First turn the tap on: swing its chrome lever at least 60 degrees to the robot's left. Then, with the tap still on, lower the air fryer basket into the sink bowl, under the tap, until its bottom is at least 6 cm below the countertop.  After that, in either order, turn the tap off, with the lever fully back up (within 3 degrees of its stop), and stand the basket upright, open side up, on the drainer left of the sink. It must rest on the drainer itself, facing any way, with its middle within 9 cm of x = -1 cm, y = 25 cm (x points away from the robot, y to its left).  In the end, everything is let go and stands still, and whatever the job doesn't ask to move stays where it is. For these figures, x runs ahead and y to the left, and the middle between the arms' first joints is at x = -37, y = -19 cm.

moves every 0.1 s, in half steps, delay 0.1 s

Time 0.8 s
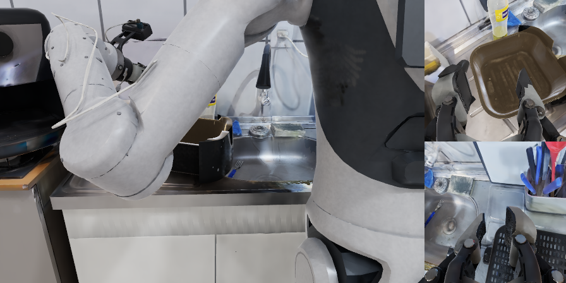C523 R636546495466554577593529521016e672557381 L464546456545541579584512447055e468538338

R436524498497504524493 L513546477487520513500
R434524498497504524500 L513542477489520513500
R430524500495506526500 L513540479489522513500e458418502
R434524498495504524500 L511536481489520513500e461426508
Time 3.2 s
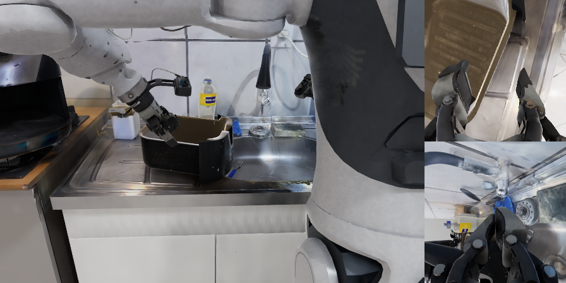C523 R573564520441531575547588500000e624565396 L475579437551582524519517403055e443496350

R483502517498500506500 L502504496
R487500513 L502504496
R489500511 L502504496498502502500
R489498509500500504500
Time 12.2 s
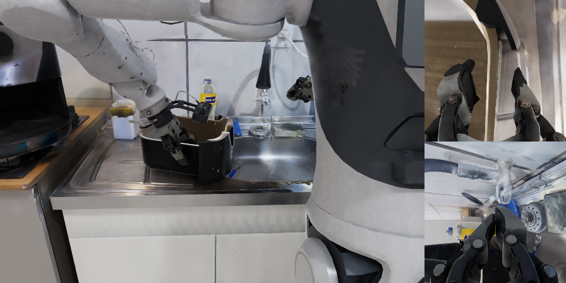C523 R569568525440529574542591498000e633563403 L483595437546589508484517403043e440493370

L498516498
L500514498
L500514500
L498510500
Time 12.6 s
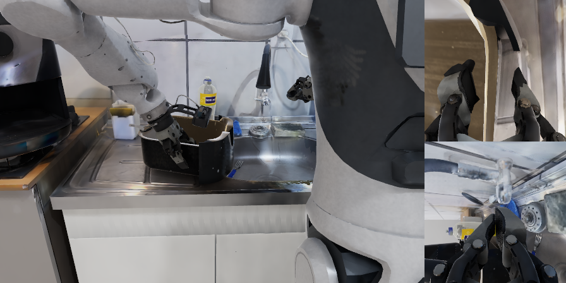C523 R569568525440529574542591498000e633563403 L483597438546589508484517403043e440493372

L498506498
hold
hold
hold
L498502498498500500460
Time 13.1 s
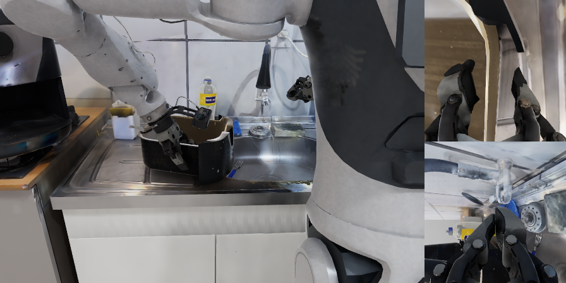C523 R569568525440529574542591498000e633563403 L483598438546589508484517403043e440492373

L500502498498500500460
L500500498498500500470
L500500498500500500490
L500498504
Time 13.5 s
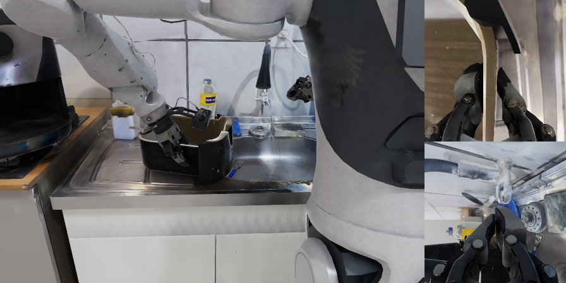C523 R569568525440529574542591498000e633563403 L483598437546589507484516403004e440492374

L500498504
L500498504
L500498504
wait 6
L502496500
L502492500
L504482498
L506474498
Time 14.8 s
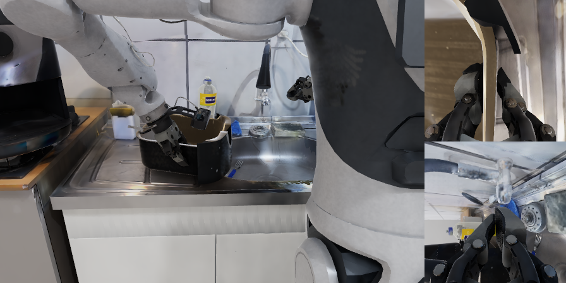C523 R569568525440529574542591498000e633563403 L482597437545589507484516403004e440493372

L508470500
L508470500
L510466501
L508462500
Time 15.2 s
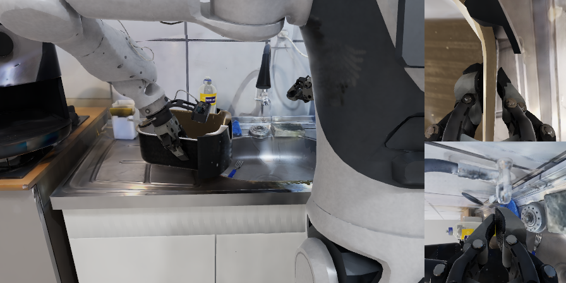C523 R569568525440529574542591498000e633563403 L482593436545589507484516403004e440494368

L508474500
L506488502
L506498498
L506498498
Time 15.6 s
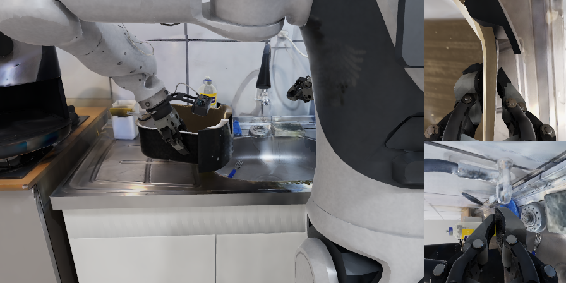C523 R569568525440529574542591498000e633563403 L483589437545589507484516403004e440495365

L506498498
L506498498
L504498498
L504498498
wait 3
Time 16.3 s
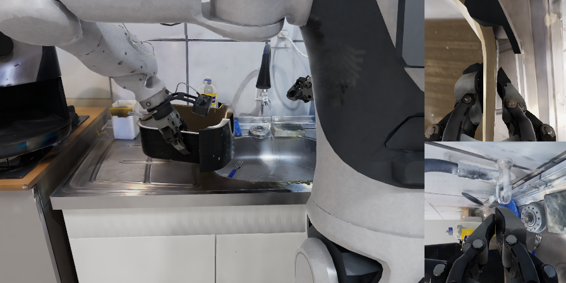C523 R569568525440529574542591498000e633563403 L483589436546589507484516403004e440495365

hold
L514500501
L528500502500498500497
L552500501500496500497
L568502500500492500497
L566500498
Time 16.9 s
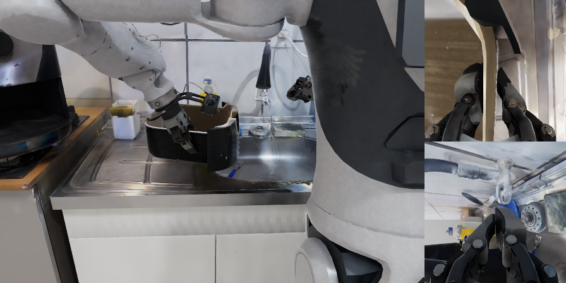C523 R569568525440529574542591498000e633563403 L492589437545589510489517402004e440494368

L564502496500496500497
L568504498500494502497
L577504492498494500497
L551504491
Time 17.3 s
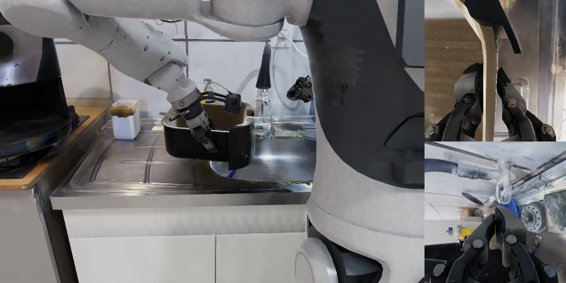C523 R569568525440529574542591498000e633563403 L504589438545589513493517402004e440492373

L547504493498498500497
L558506499500494502497
L576502496498494500497
L549504489
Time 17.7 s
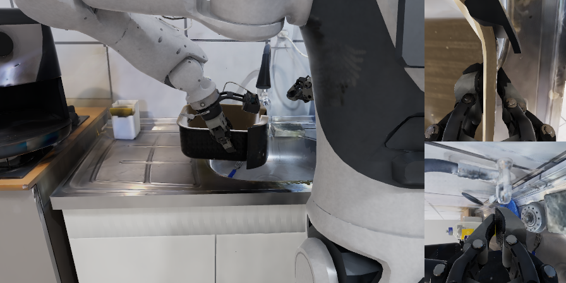C523 R569568525440529574542591498000e633563403 L518589438545588514499517401004e441489384

L544504501500500502497
L557506513502494502497
L569502512500496502497
L570504510498498502497
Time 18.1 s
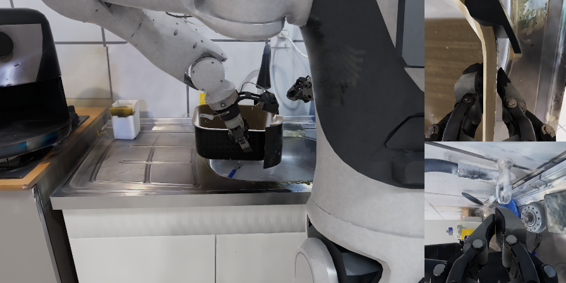C523 R569568525440529574542591498000e633563403 L527589440544589516503517401004e445487396

L569506520500498500497
L563504524502498500497e551484585
L561510524502498502497e559484584
L563514528502498502497
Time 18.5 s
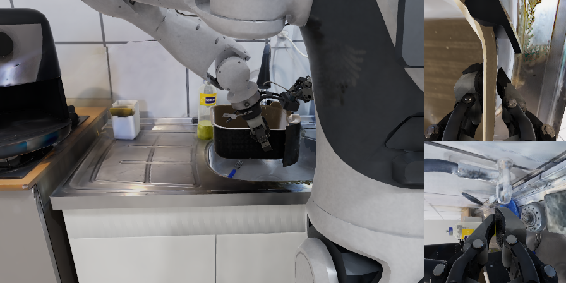C523 R569568525440529574542591498000e633563403 L540590443543589517507516401004e453485412

L549514523
L545526519
L547540521e569506562
L543552519e573508562
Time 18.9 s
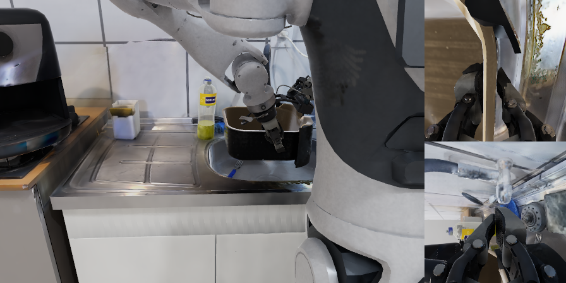C523 R569568525440529574542591498000e633563403 L551594448543589518509516402004e463487424

L529558512
L512560507
L506554502e544514529
L502542500e545500527
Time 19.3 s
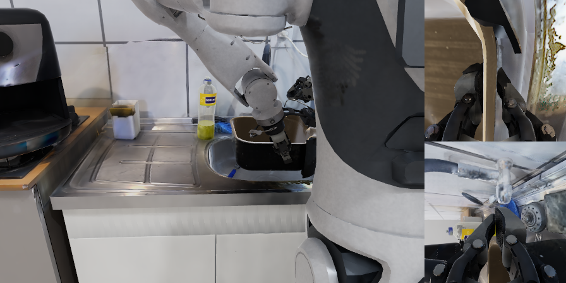C523 R569568525440529574542591498000e633563403 L556604450543588518508516402004e473490432

L498534502
L500526506
L500524504e531500516
L500520500e537492518
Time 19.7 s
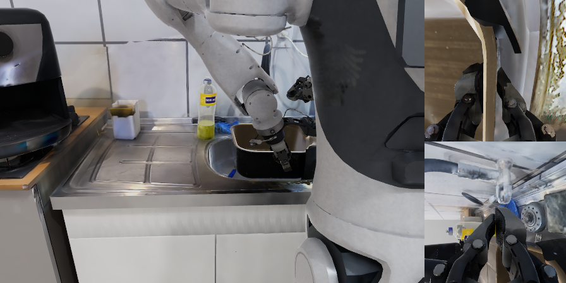C523 R569568525440529574542591498000e633563403 L557611450543588518509515402004e480491436

L498516504
L498514508
L500514506
L500516500e533494512
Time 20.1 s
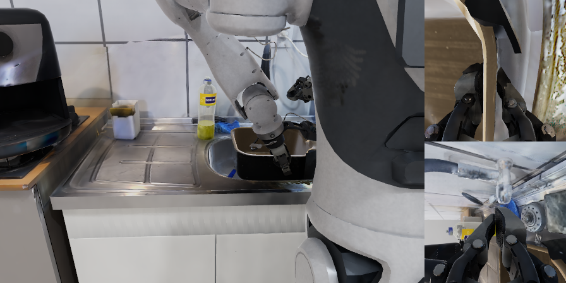C523 R569568525440529574542591498000e633563403 L557613450543589518508516402004e484490438

L500512502e539488514
L498506504
L498502508
L498500506
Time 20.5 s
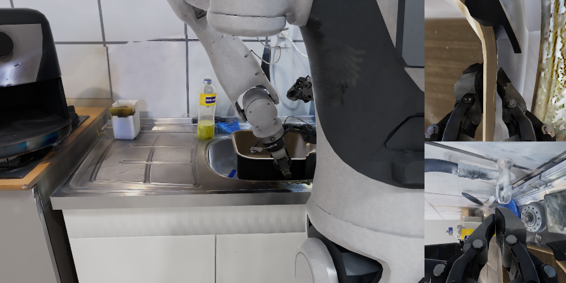C523 R569568525440529574542591498000e633563403 L557615449543589517508516402004e489489440

L498500506
L500500506
L500500506
hold
hold
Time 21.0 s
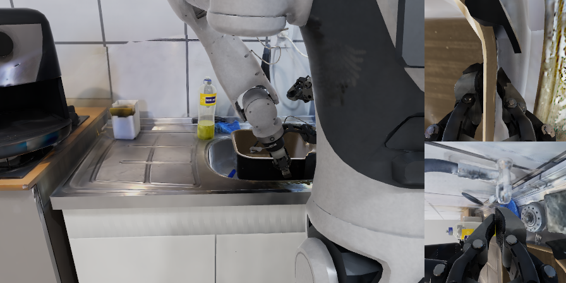C523 R569568525440529574542591498000e633563403 L557615450543589518508516402004e489489440

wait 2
L498492500500498500497
L498482500
L494462500
L492444502e496444492
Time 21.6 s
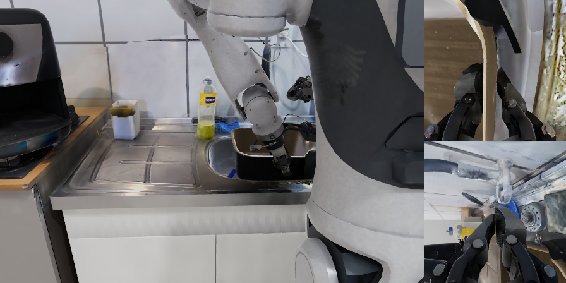C523 R569568525440529574542591498000e633563403 L556612450542589518508516402004e487485439

L486432499e487432485
L480428497
L482450495
L472456492500498502497
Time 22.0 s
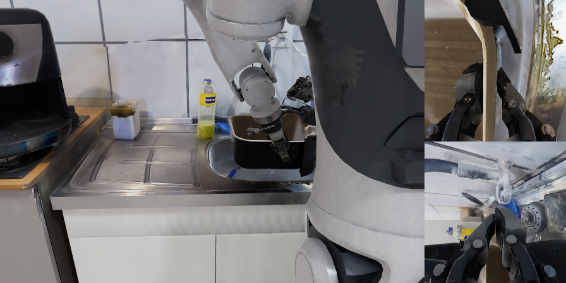C523 R569568525440529574542591498000e633563403 L554599450543588519508517402004e484474435

L457454481
L463460484
L455472485
L443478477
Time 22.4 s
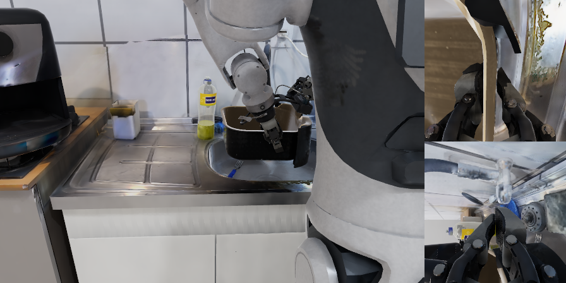C523 R569568525440529574542591498000e633563403 L547592447542589518508517402004e478467430

L439482474e445482453
R496500500 L439488476e443490451
R494500500500500498500 L433496476
R490502499 L427500474
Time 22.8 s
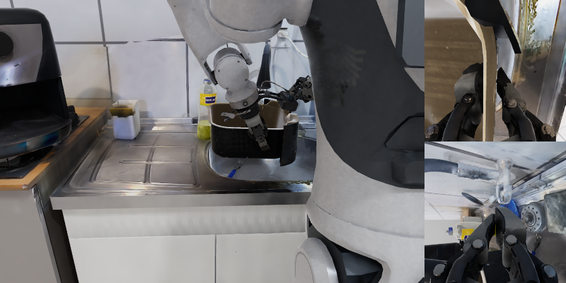C523 R569568525440530574542591498000e633563403 L535589442542589518508517402004e469464422

R492500502 L453500481
R476502501500502500500 L453500487
R462506500498504498500 L443500485
R448506497 L425504482
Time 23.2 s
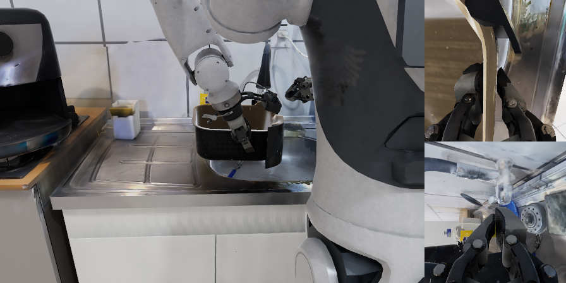C523 R567569525441530575543590497000e632563404 L524589439542589518507517402004e463462414

R464502498500502500500 L449502489e470500460
R460504498498504498500 L448502495e472502460
R446510497496506498500 L440500497
R430508496 L422504497
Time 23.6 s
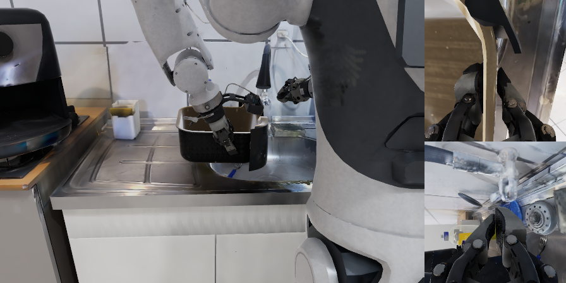C523 R559570525444532577544590495000e626562404 L513589437542589518507516402004e458461407

R450504497498502500500 L446502499
R458510500 L448502497
R454518501500504498500 L440502495
R444524499498504498500 L422506495e484500467
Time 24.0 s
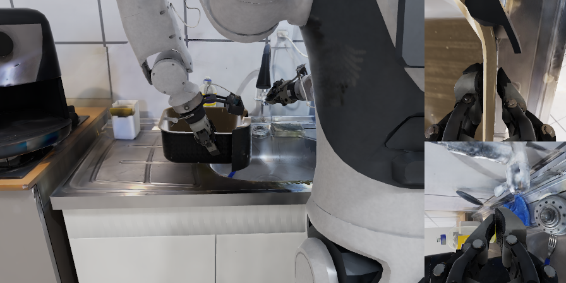C523 R549573525447534578545589492000e619561405 L499590436542589518507516402004e456459401

R458514498 L444504497e486504473
R466524502 L448502497
R469538508 L440502497
R465550508 L426508496
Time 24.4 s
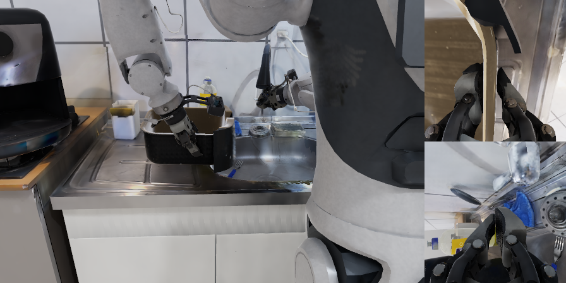C523 R543577525448534578545589492000e615559406 L489590435543589518508517402004e454459398

R478528505 L454506497
R483522515e498484528 L466510496
R484520527e498478538 L468514496
R486526527 L460518496e485520489
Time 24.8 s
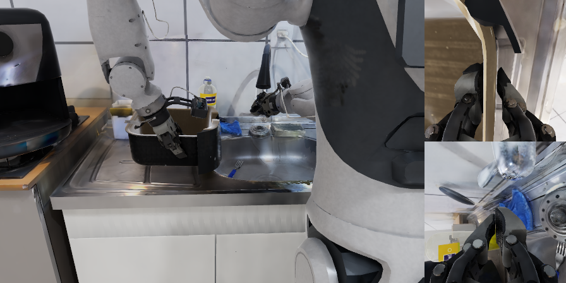C523 R538584528447534578545589491000e612556410 L478592435542589519508517402004e453460396

R491514518 L476512495e489514489
R491504516 L490510497
R497498520 L494512500
R497498522 L494514498
